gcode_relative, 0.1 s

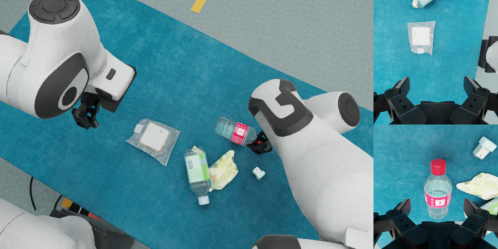R 488 -91 99, -1 42 -91, -100 -3 -1, 85. L 318 246 295, -5 -1 -100, -100 -1 5, 85. Camera 127 -49 1023, 30 14 -94, 43 -91 0

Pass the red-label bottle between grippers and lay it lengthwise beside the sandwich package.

T1 G91 G1 X0.1 Y4.8 Z-10.3
